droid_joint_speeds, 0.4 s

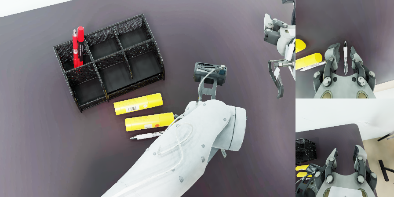R joints -75 -78 100 -113 -80 4 64, 522 -358 213, 82 -12 -56, -15 -99 -1, 51. L joints 35 -116 -18 -36 40 33 -53, 402 -197 14, 26 -18 -95, -42 -91 5, 29. Camera 221 0 914, 28 -8 -96, -26 -97 0

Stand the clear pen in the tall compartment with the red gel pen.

[0.00, 0.00, 0.00, 0.00, 0.00, 0.00, 0.00, 0.58, 0.00, 0.01, 0.00, 0.00, 0.00, -0.02, 0.00, 1.00]
